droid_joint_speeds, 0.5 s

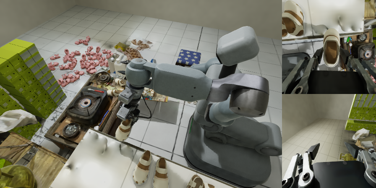R joints -8 82 -22 109 106 31 37, 588 158 529, 83 47 28, 33 -2 -94, 84. L joints -114 -64 150 -89 132 4 -80, 417 440 444, 12 25 -96, 99 -11 9, 52. Camera 220 738 1093, 24 -59 -77, -93 -37 0

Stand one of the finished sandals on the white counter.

[0.06, -0.02, -0.16, -0.08, -0.21, -0.08, -0.29, 0.17, -0.03, -0.16, 0.19, -0.25, 0.25, -0.11, 0.20, 0.89]
